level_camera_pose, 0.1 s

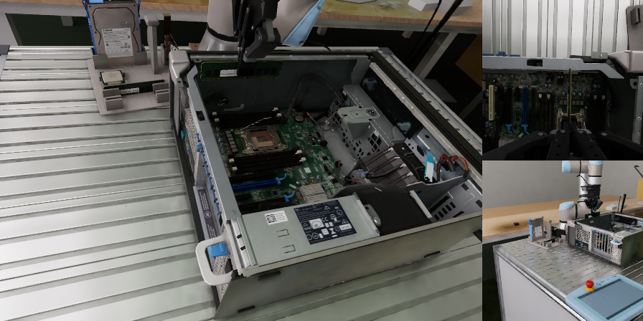R 51 255 414, 0 100 0, -30 0 95, 3. Camera 476, 13 75 65, 98 -17 0
R513564354500600500470500595003

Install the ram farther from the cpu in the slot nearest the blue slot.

R523564351500600500470500595000
